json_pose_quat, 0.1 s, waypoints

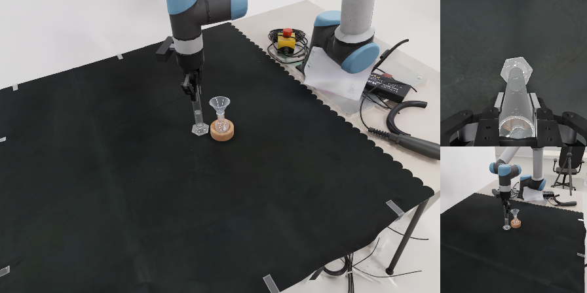R 559 41 162, 0 0 -100, -68 -74 0, 23. Camera 798 709 720, -28 -59 -76, -88 47 -5
{"arm": {"position": [0.559, 0.041, 0.162], "rotation": [0.002, 0.932, -0.363, 0.000], "gripper": 0.023}}

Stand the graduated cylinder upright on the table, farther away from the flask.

{"arm": {"position": [0.521, -0.030, 0.182], "rotation": [-0.001, 0.931, -0.364, -0.004], "gripper": 0.000}}
